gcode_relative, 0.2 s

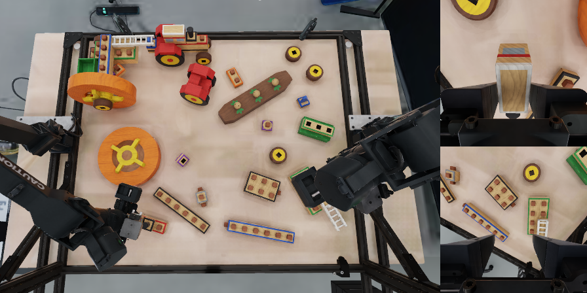R -128 -233 253, -10 15 -98, 44 -88 -18, 51. L -232 215 66, -9 -26 -96, 96 -28 -1, 31. Camera -172 -22 805, 20 0 -98, -1 -100 0

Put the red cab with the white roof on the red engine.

T1 G91 G1 X0.0 Y0.0 Z0.0 A0.0 B0.0 C0.0 S51.9
T2 G91 G1 X0.0 Y0.5 Z-3.5 A0.0 B0.0 C0.0 S0.0
